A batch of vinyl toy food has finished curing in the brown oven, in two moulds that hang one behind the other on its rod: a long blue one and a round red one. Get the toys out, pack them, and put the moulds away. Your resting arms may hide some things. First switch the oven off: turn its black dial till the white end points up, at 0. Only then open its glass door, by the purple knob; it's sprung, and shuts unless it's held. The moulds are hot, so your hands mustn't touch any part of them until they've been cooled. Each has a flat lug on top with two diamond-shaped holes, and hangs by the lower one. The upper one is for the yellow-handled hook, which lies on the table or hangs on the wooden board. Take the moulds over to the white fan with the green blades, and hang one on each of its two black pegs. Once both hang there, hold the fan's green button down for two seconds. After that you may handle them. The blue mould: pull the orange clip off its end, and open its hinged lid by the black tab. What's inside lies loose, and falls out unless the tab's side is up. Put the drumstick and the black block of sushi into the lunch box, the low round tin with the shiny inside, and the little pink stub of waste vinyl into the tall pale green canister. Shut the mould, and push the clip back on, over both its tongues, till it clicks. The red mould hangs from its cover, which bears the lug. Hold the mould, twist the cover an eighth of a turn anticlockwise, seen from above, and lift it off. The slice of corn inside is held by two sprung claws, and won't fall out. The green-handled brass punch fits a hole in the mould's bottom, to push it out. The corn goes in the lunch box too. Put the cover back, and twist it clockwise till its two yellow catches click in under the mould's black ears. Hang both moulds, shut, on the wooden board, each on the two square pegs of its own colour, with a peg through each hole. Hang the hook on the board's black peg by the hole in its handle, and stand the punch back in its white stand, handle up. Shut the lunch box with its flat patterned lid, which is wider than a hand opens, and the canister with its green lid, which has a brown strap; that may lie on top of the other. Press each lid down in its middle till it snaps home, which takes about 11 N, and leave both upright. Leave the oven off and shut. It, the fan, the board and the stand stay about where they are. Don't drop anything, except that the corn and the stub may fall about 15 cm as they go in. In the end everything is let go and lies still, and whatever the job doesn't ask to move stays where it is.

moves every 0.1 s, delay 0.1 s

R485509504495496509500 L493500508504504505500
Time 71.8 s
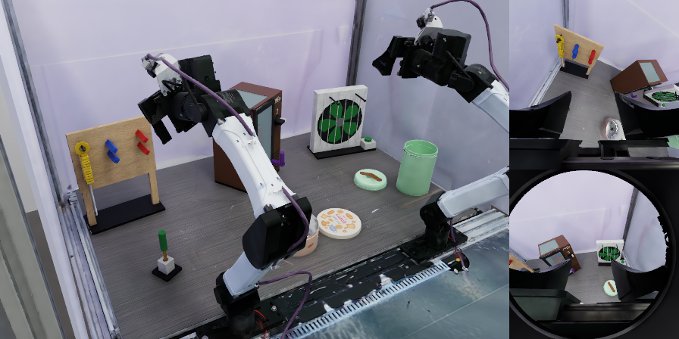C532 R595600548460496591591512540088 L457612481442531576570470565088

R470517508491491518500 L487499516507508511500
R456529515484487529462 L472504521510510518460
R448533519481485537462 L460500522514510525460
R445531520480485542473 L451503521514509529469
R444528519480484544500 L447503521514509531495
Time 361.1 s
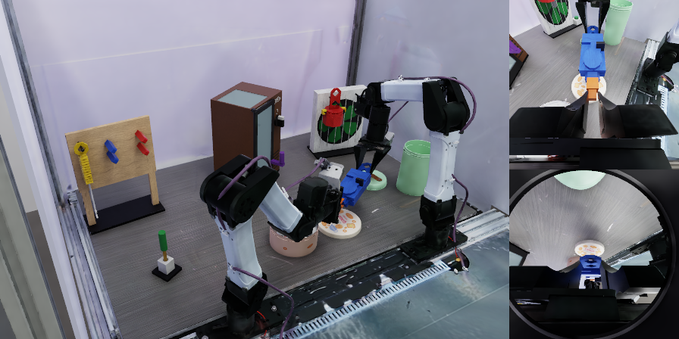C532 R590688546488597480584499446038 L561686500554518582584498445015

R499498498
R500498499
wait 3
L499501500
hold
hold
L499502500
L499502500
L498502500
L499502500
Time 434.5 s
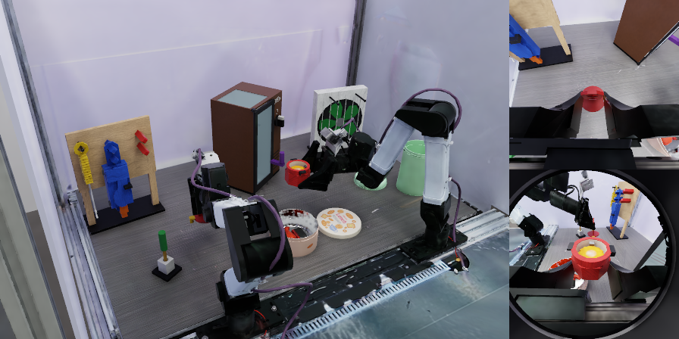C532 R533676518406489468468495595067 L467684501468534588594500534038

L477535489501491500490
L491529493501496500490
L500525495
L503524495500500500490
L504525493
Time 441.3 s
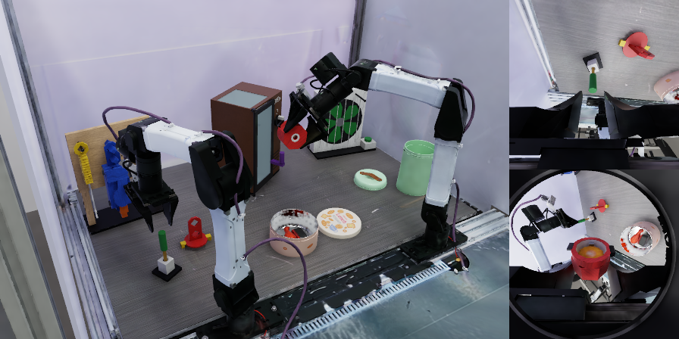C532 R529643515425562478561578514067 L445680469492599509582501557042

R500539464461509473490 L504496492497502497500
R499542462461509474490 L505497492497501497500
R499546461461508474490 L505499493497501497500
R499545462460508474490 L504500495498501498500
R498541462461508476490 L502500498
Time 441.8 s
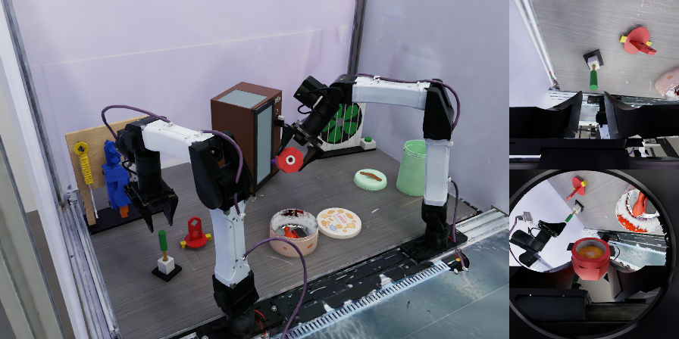C532 R526658505440570461580555477067 L445679467494600507583501556042

R498538463461509477490
R499536462462508477490
R498529466465507479490
R497523470469506482490
R500515477477503487490
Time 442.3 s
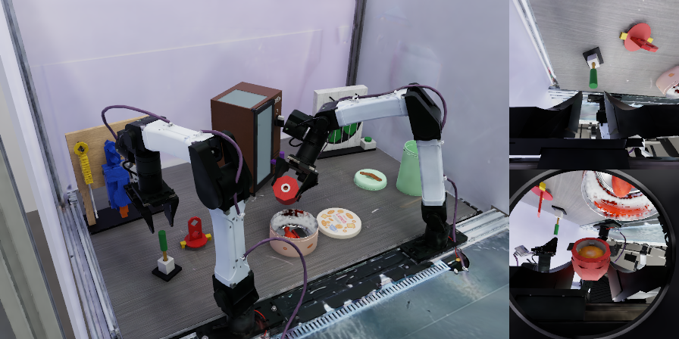C532 R523673496452566442586521453067 L446679467495600507583500555042

R504510482484501490490
R507504485489499493490
R509502487491498494490
R510501487491498495490
R510501487491498495490
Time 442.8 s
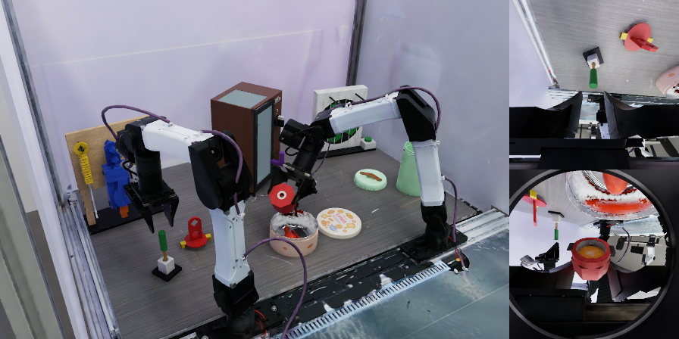C532 R522677494454563438585512448067 L446679467495600507583500555042

R510501487491498495490
R510501487491498495490
R510502488492498495490
R509502491494498496490
R506501495496499497490
R503500498
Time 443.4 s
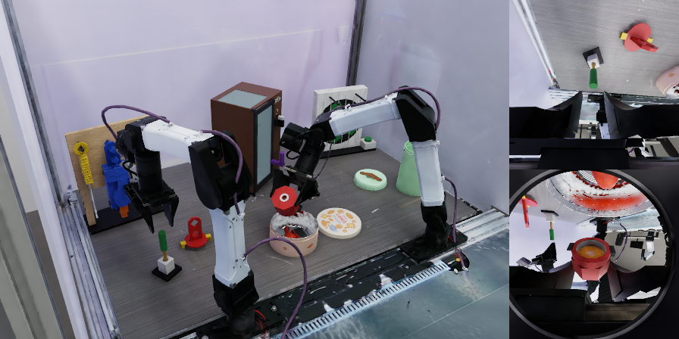C532 R523677491456560433586506449067 L446679467495600507583500555042

hold
hold
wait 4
L499512502
L498525503
L498533503500499500500
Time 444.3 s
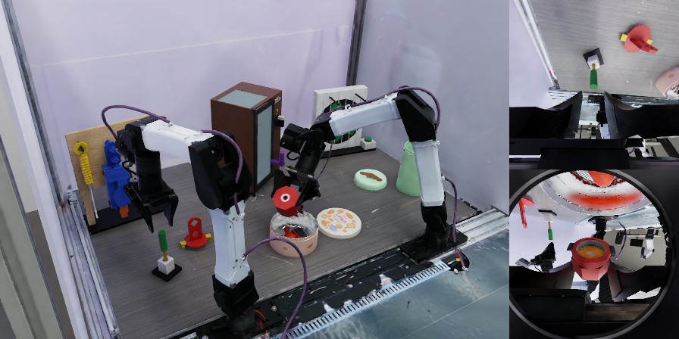C532 R524676490457559432586504449067 L445680468494600508583501555042

L501538500
L502534499
L503531499
L505525496499500498500
L508519494498500497500
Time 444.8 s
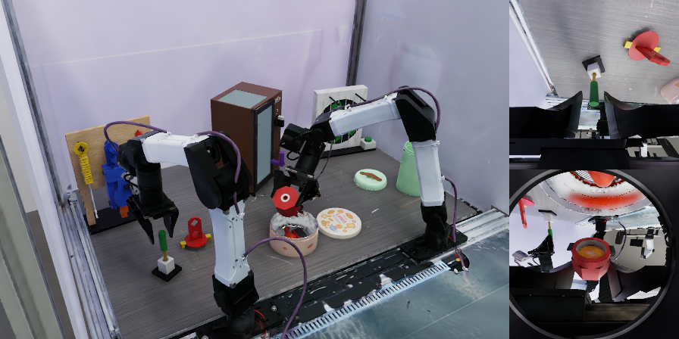C532 R524677490457559432586504449067 L444690468494600508583501555042

L505508496
L503501498499500499500
L503501498
L503501498
L503501498
L503501498
L503501498
L503501498
L503501498
L503501498
L503501498
L503501498
L502501498
L502501498
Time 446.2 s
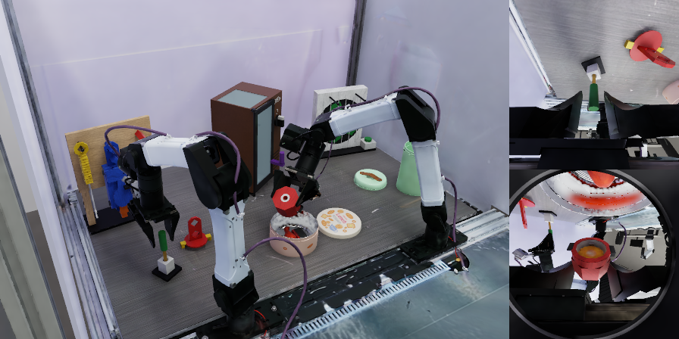C532 R524677490457559432586504449067 L445692468494600507583501555042

hold
hold
L501501499500500500460
L501501499500500500460
L501501500500500500471
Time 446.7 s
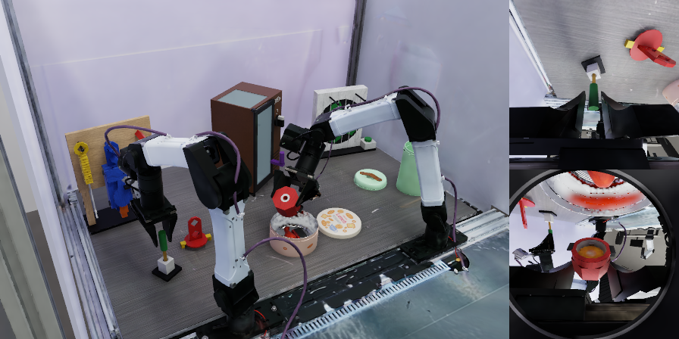C532 R524677490457559432586504449067 L445692468495600507583501555029

L501501499500500500482
L501500500500500500482
L500501499500500500482
L502494498499500499490
L504488496
L505480495498500498490
L505471495498500498490
L508461500501501498490
L511456505504502498490
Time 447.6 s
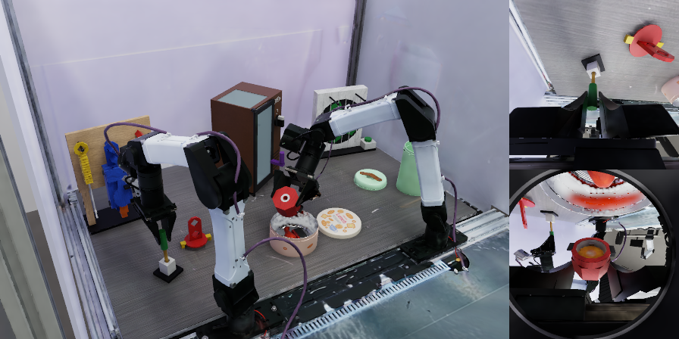C532 R524677490457559432586504449067 L446688467496600506583500556019

L520457507506504497490
L528458509509506495490
L549462509512510493490
L566464508514513491490
L572457511518515493490
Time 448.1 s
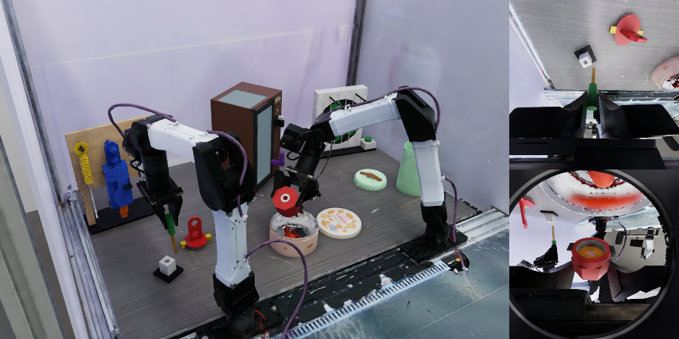C532 R524677490457559432586504449067 L451678468500600509585496552019

L574453512520515494490
L570454511519514493490
L568456512518514493490
L566455513518513493490
L566454514519513494490
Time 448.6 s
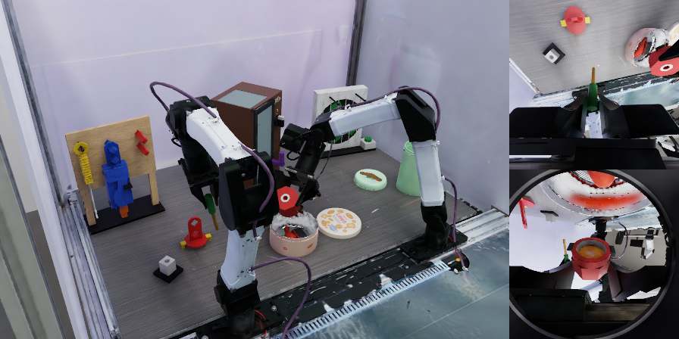C532 R524677490457559432586504449067 L480663470509596528594483529019

L562452516521512496490
L558452518522511498490
L557454520522511497490
L555456523522510496490
L544471524518508497490
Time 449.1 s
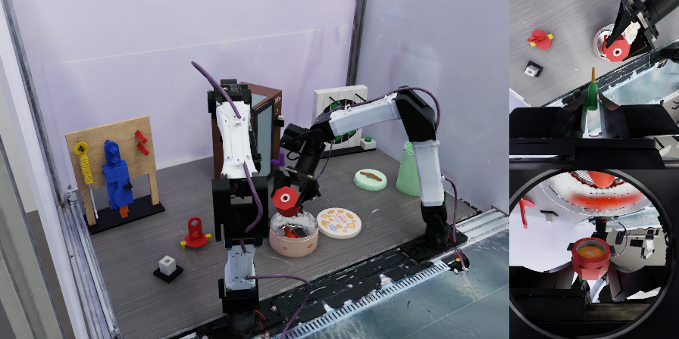C532 R524677490457559432586504449067 L504649473520589542597477504019

L535483525514506498490
L521494525511503498490
L512501525509501499490
L506504520506500499490
L505502514505501499490
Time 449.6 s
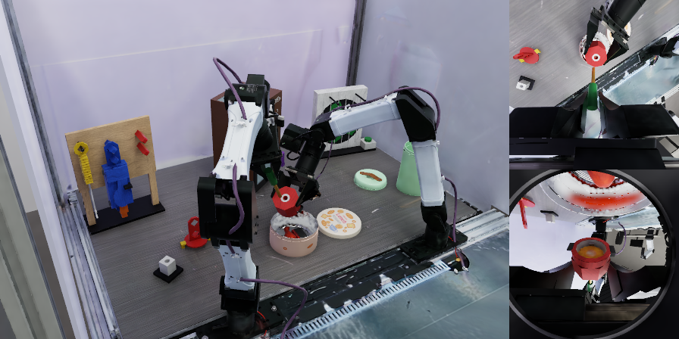C532 R524677490457559432586504449067 L515648477525585546597475493019

L505496512506501499490
L504494512506501499490
L504492512506501499490
L503492512506501499490
L503492512506501499490
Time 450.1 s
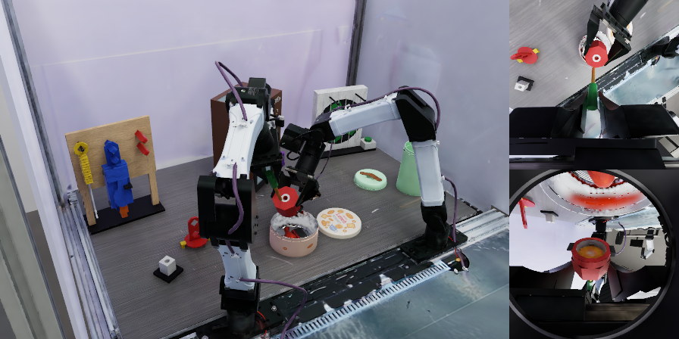C532 R524677490457559432586504449067 L515650477525586545597476493019

L503492511506501499490
L503492511506501499490
L503493508505501499490
L502495506503501499490
L501496503
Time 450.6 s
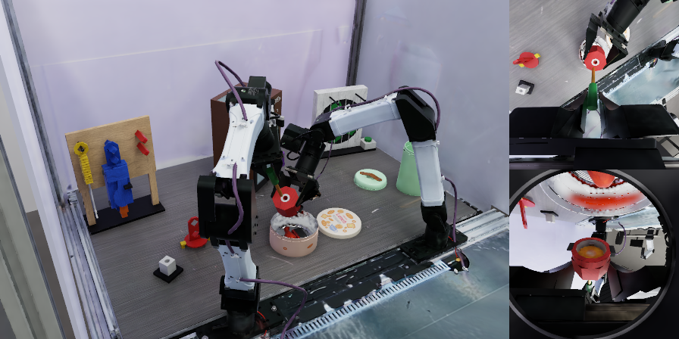C532 R524677490457559432586504449067 L516649479525583549597475492019

L501497501
L501497500
L500497500
L500498499
hold
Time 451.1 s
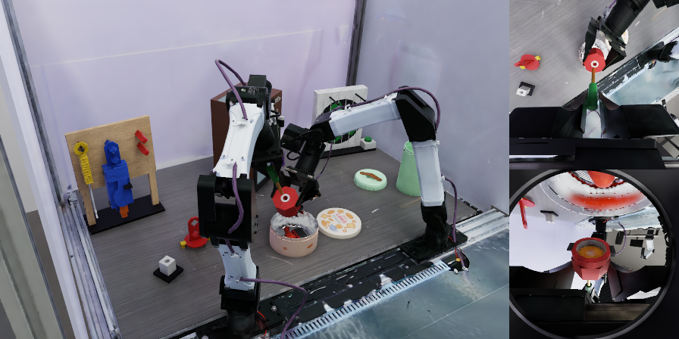C532 R524677490457559432586504449067 L516648480526583550596475492019

L501501498
L501501498
hold
hold
hold
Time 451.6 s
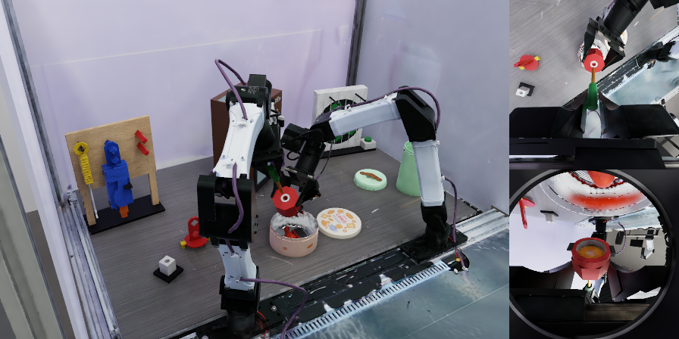C532 R524677490457559432586504449067 L516648480526582550596474491019

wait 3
L500503502
L501505505497500501490
L502507506496500501490
L503508507496500501490
L503508505496500501490
L503506504497501501490
L503506504497501501490
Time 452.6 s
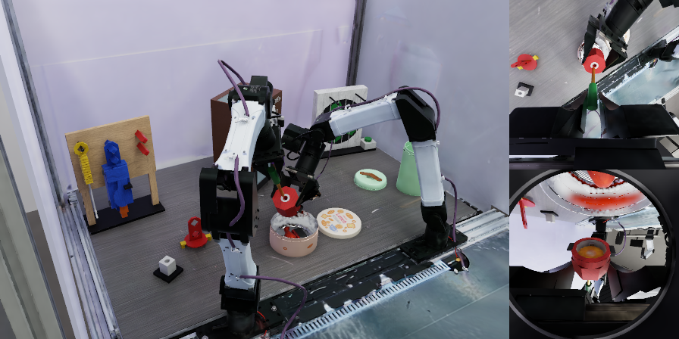C532 R524677490457559432586504449067 L517651482526585546596475492019

L502506505497500501490
L502503503
L501501502
hold
hold
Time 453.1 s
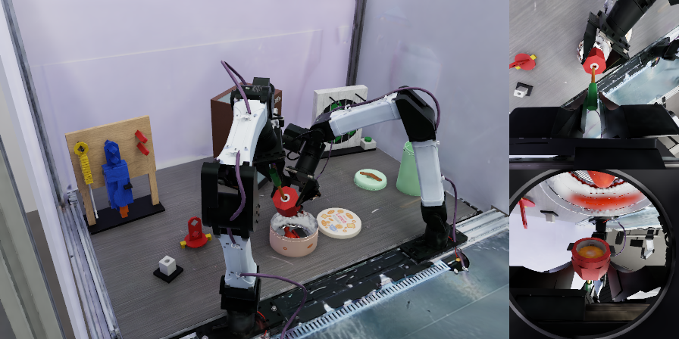C532 R524677490457559432586504449067 L518653483526587543596475492019

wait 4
L500499501
L500500502
L500500502499500501490
L500502502
L500502502
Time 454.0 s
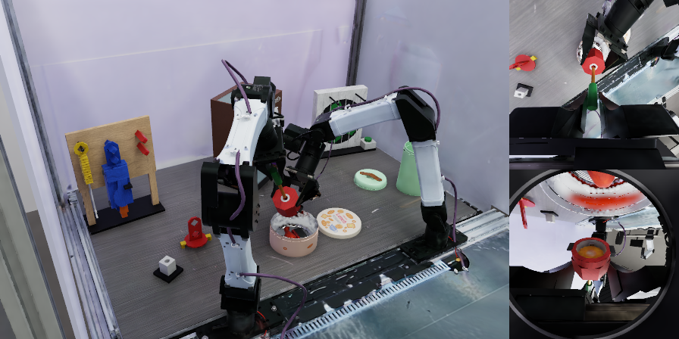C532 R524677490457559432586504449067 L518652484526586543596475491019

L500502500
hold
hold
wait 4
L500501500
L501502500
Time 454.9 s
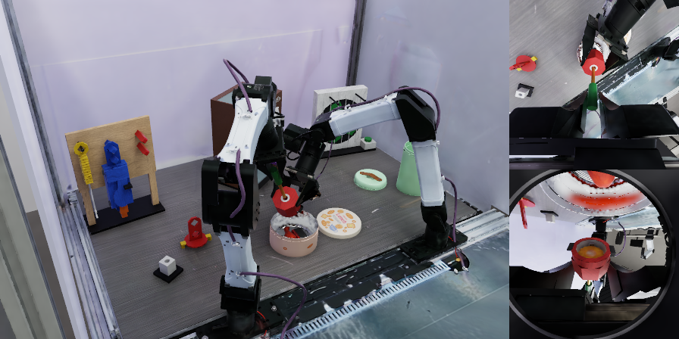C532 R524677490457559432586504449067 L518653484526587543597476491019

L502504502498501500490
L503506503
L503506504497501500490
L503506503497501500490
L502504502
L501502501
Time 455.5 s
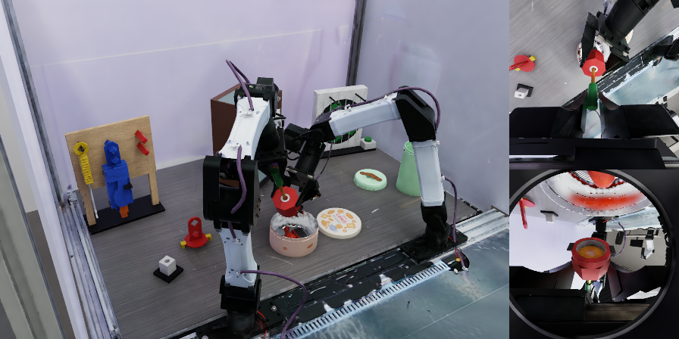C532 R524677490457560432586504449067 L519654485525588540597476491019

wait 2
L501507501499500500490
L502514502498500500490
L503518504
L504522507
L504523508
L504524509
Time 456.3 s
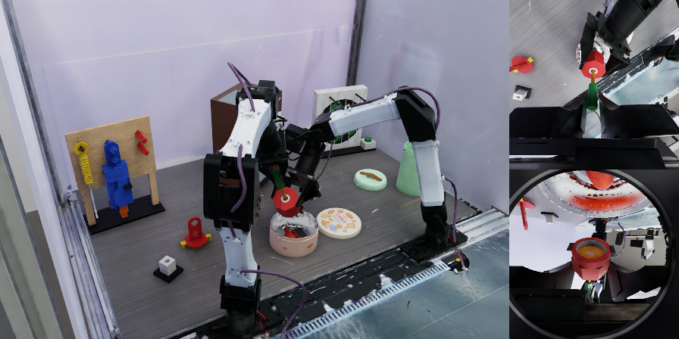C532 R524678491458561433586503449067 L520657486526588539597476491019

R500496499 L505525510
R499494499 L505526510
R499493498498499503490 L505526510
R498491496498499504490 L505528510
R498489494497498505490 L505528507
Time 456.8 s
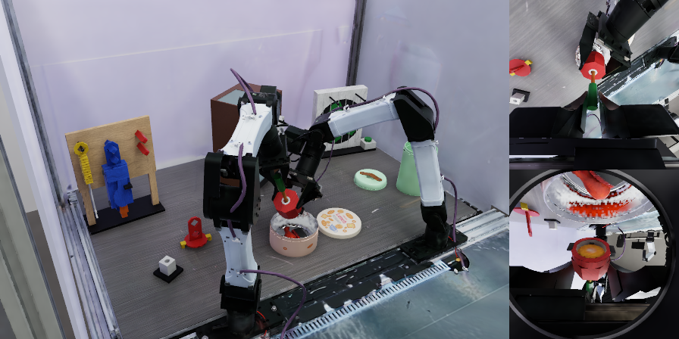C532 R525680492459564435585501448067 L521661488526588540597476491019

R498487493497498506490 L505528505496500501490
R498485492496497506490 L505520507498500501490
R497484492496497506490 L505514509499501500490
R497484492496497507490 L501509503498501500490
R497484492496497507490 L498504497497501499490
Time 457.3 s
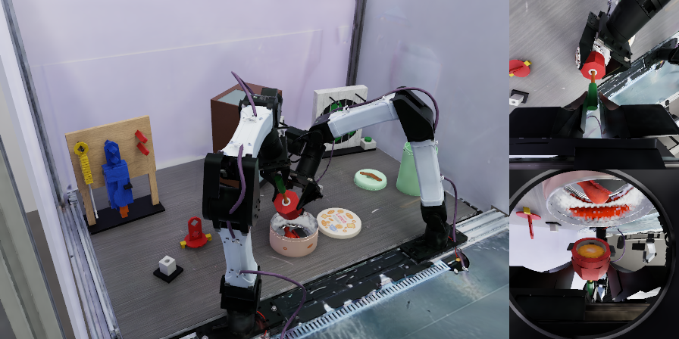C532 R525681493460565435585501447067 L521662488525588540597476491019

R497484492496497507490 L496497492496501499490
R497484493496497506490 L495491486496502499490
R498487495498498505490 L494486483495502499490
R499492499 L494484482496503499490
R500498502 L493483483496502499490
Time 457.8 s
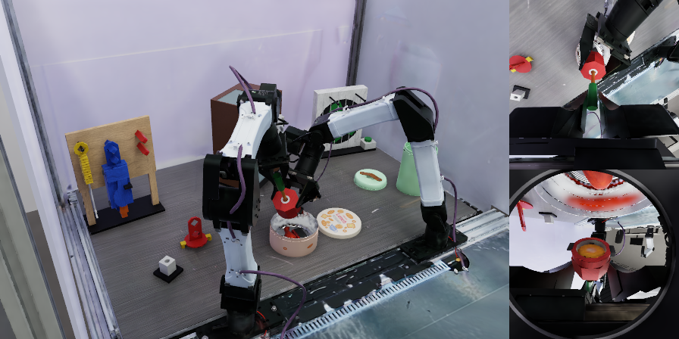C532 R524677490458557430587503450067 L520657486525589539597476492019

R502505505505502498490 L493484483495503499490
R503512507505503495490 L493484483495502499490
R503518508505503493490 L492484483496502500490
R503520508505503492490 L493489487497502500490
R503520507505503493490 L495493492498501500490
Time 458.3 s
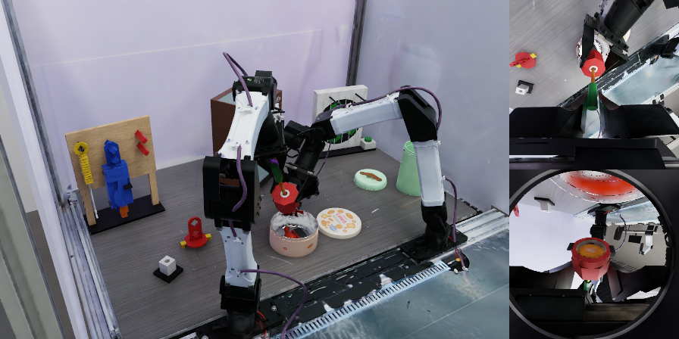C532 R523672489455554429587507451067 L518649483526588539597476492019

R502518506504502493490 L497498496499501500490
R502515504503502495490 L500500499
R502512502501501496490
R501510501
R501508500
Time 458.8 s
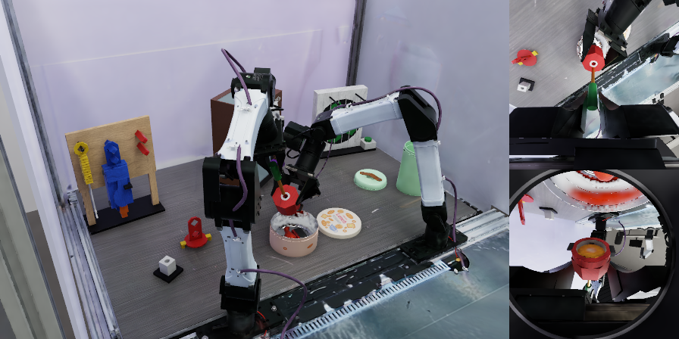C532 R524675490457559432586506450067 L517648482525589539597476492019

R501507500
R501506500
R501503500
hold
hold
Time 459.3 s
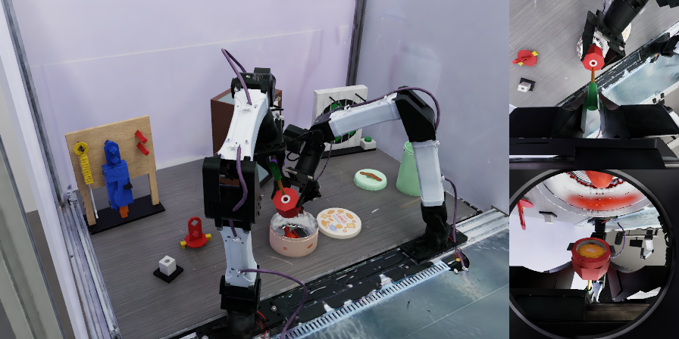C532 R524677490458560432586504450067 L517648482525589539597476491019

R499498500
R499498500
R499498500
R499498500
R499498500
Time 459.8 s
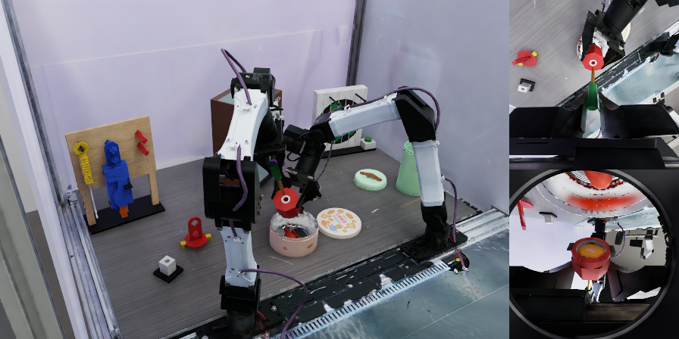C532 R524677490458560432586504450067 L517648482526588539597476491019

R499498500
R499498499
R499498499
R500498499
R500498499
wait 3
L500502502
L501504504499500501490
L502506506498501501490
L502508508497501501490
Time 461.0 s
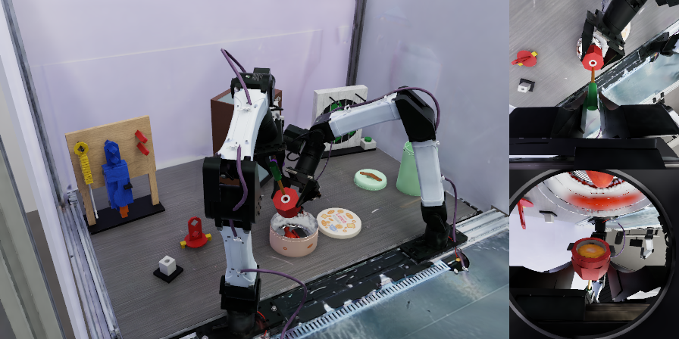C532 R524677490458559432586504450067 L518648482526589538597476491019

L503509509496501501490
L503508509496501501490
L503506508
L503504506499501501490
L502500504
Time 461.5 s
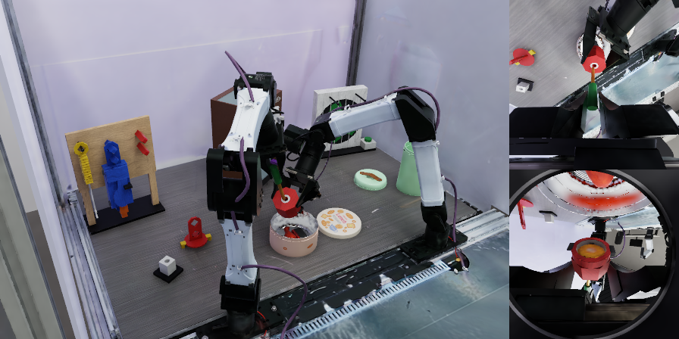C532 R524677490458559432586504450067 L518652485525591532597476492019

L502498503
L502498503
L502498503
L502498503
L501498503
L501497503
L501497503
L501497503
L500498502
hold
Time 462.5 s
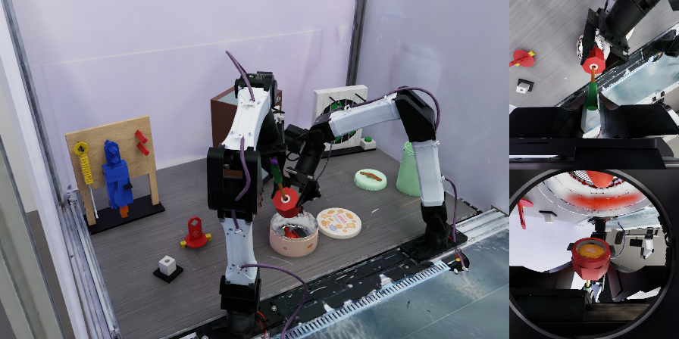C532 R524677490458559432586504450067 L518652485525591532597476492019

hold
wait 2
L500501500
L501501501
L501503502498500500490
L502504503
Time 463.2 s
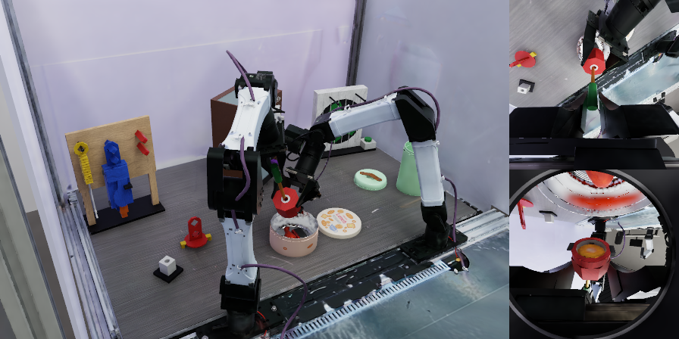C532 R524677490458559432586504450067 L518652486525591533597477492019

L502506503497501500490
L503506502497501500490
L503507502496501500490
L503507503496501500490
R499498500 L502507502496501500490
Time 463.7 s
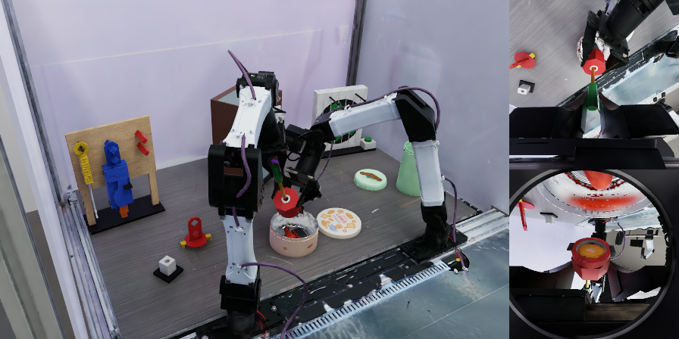C532 R524677490458560432586503449067 L519653487524592531597477492019

R499498499 L501505500
R499498499 L500503499
L500501498
L499500498
L499501498
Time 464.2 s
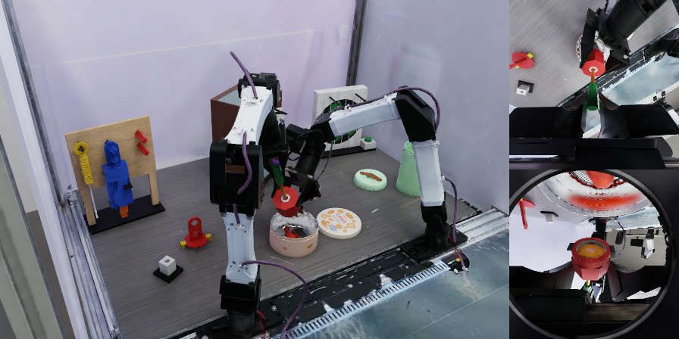C532 R524677491457559432586504449067 L520654488525593529597477491019

L499501498
L500500498
L500500498
L500501498
L500500498
L500500498
L500500498
L500501498
L500500498
L500501498
L500500498
L500500498
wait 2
L500506500499499501490
L501512501
L502516503
L502519506
R498491500500499503490 L502517507
R496481498498498507490 L502518508
R495474496497498509490 L502519510500498502490
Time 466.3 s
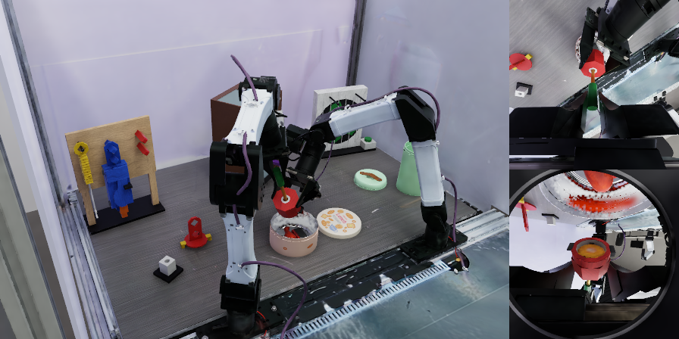C532 R524678491458561433586503449067 L520656488525592529597476491019

R493468494496497511490 L502520513
R493464493494496513490 L503521515
R492460491493496514490 L504523517
R492459490493495515490 L505525519500498502490
R492457489492495516490 L506527521
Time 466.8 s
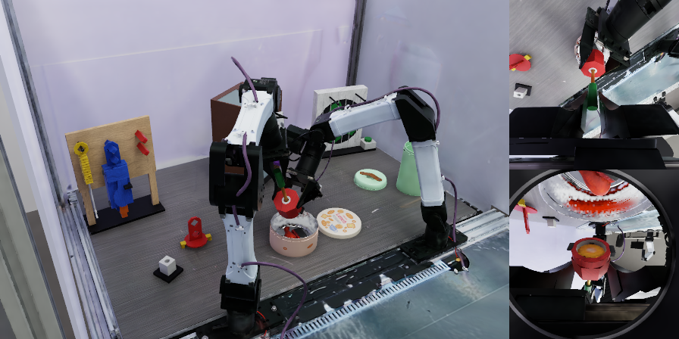C532 R525679491459563434586502449067 L521657489526592529597476491019

R492456488491494516490 L506529522501498502490
R492455487490494517490 L507531524
R491452486489494518490 L507533525
R490449485488493520490 L507534526
R489446484488493521490 L507534524
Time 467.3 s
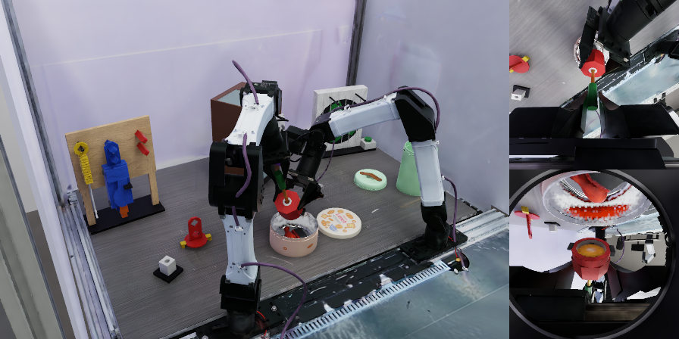C532 R526681492460566436585501448067 L521659489526592530597476491019

R489442482487492522490 L506534522499499503490
R490445481486492521490 L507527523500499502490
R490448481486492521490 L507520524501500501490
R490448481485492521490 L507519524
R490447481485492521490 L507519524
R491455486488494518490 L503514518
R492463491491496515490 L501509512501499501490
R493471494493497512490 L498505507499499501490
R495478497494499509490 L496502501497499501490
R495483498495499507490 L495496496497499501490
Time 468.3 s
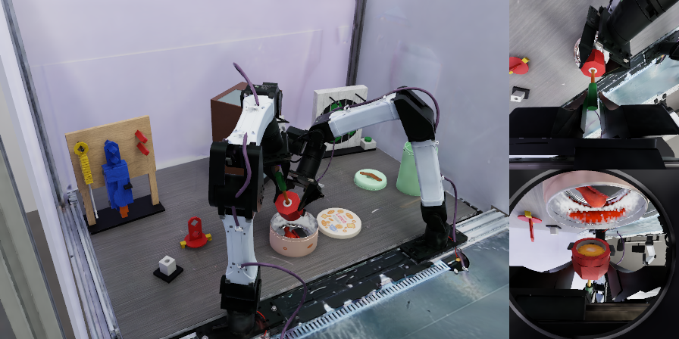C532 R526682493461567437585500447067 L522660490526592530597476491019

R496489499497500505490 L494492490496500501490
R496490500497500505490 L492488487496500501490
R496491501498500504490 L491484485495499501490
R496490499498499505490 L490482483495499501490
R496489496497499505490 L490482483494499501490
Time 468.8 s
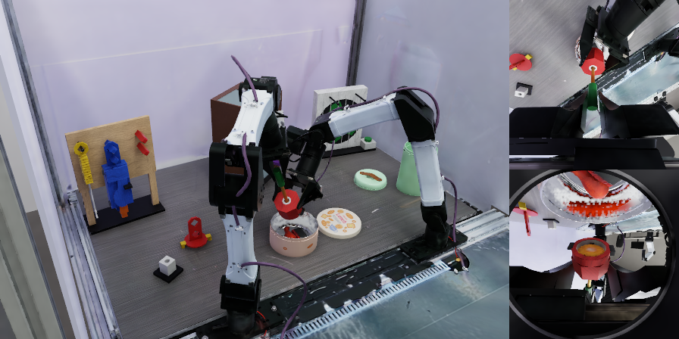C532 R525680491459563434586501448066 L520655487525592529597477491019

R496490496498499505490 L491481487496499501490
R497491497499499504490 L492481490498499500490
R498493498 L494486496500499500490
R499494499 L496491501502499499490
R499494499 L500496504
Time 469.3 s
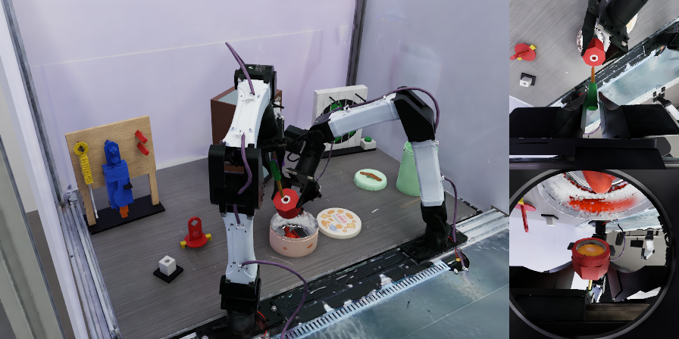C532 R524678491458561432586503449066 L517648483524593527597477491019

R499494499 L503499506
R499495499 L503499506
R499495499 L503499506
R499495499 L502499506
R499496500 L502499506
